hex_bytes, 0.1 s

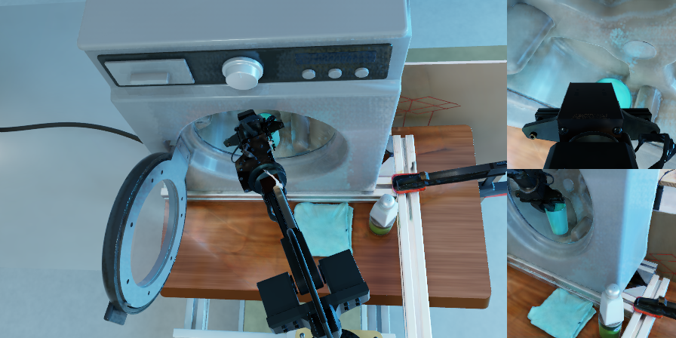R -109 775 411, -15 78 61, 96 -4 29, 10. Camera 952, -13 91 40, 99 14 0

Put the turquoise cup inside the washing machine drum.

806807822800800800EFD
